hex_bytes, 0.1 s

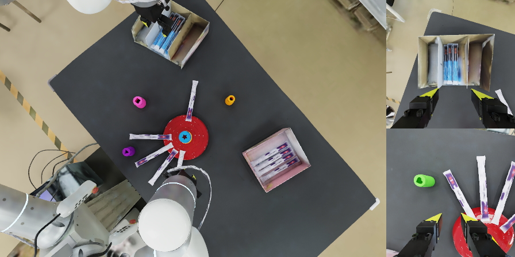R -19 771 -121, 10 99 10, -75 0 67, 35. L -118 692 365, 0 100 0, 86 0 -51, 59. Camera 845, 0 100 5, 100 0 0

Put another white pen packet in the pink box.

83582B80A7E87FF71B9578008008008008008004B2
